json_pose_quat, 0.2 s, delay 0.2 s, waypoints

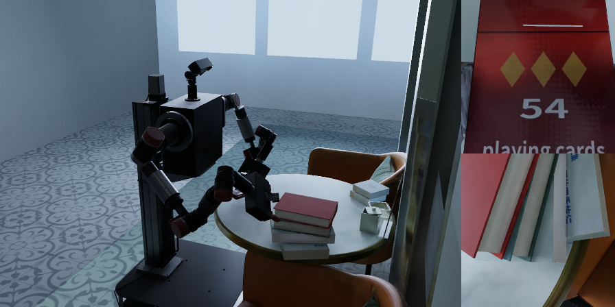R 531 -343 219, 38 64 -67, 32 -77 -55, 70. L 244 89 51, -34 -54 -77, -85 53 1, 54. Base. Head 0 52. Camera 876 -1631 909, -35 87 -34, 93 37 0
{"right": {"position": [0.531, -0.343, 0.219], "rotation": [0.328, -0.909, -0.086, -0.242], "gripper": 0.070}, "left": {"position": [0.244, 0.089, 0.051], "rotation": [0.299, 0.456, -0.823, 0.162], "gripper": 0.054}, "base": [0.000, 0.000, 0.000], "head": [-0.001, 0.899]}

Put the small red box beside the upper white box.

{"right": {"position": [0.532, -0.343, 0.218], "rotation": [0.327, -0.908, -0.088, -0.247]}, "left": {"position": [0.246, 0.089, 0.059], "rotation": [0.299, 0.457, -0.821, 0.165], "gripper": 0.044}, "base": [0.000, 0.000, 0.001], "head": [0.000, 0.898]}
